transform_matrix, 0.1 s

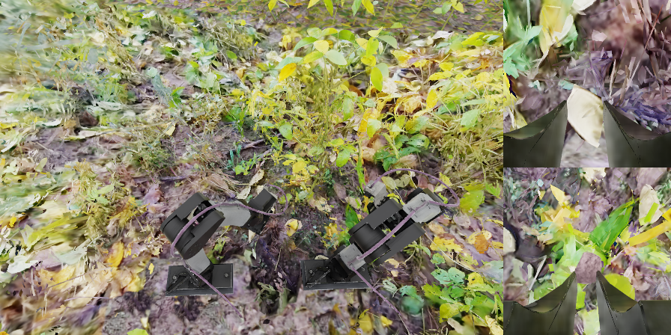R 164 -363 446, 47 43 -77, 67 -74 0, 17. L 187 39 336, 31 -17 -94, -56 -83 -3, 32. Camera -177 37 1361, 53 0 -85, -4 -100 -3
right matrix: 0.569 0.672 0.474 0.164 0.513 -0.740 0.434 -0.363 0.642 -0.004 -0.766 0.446; gripper: 0.017
left matrix: 0.769 -0.560 0.308 0.187 -0.532 -0.828 -0.175 0.039 0.353 -0.030 -0.935 0.336; gripper: 0.032

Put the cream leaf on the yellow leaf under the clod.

right matrix: 0.568 0.672 0.475 0.164 0.513 -0.740 0.434 -0.363 0.643 -0.003 -0.766 0.446; gripper: 0.015
left matrix: 0.667 -0.694 0.272 0.191 -0.635 -0.720 -0.281 -0.014 0.391 0.015 -0.920 0.340; gripper: 0.028
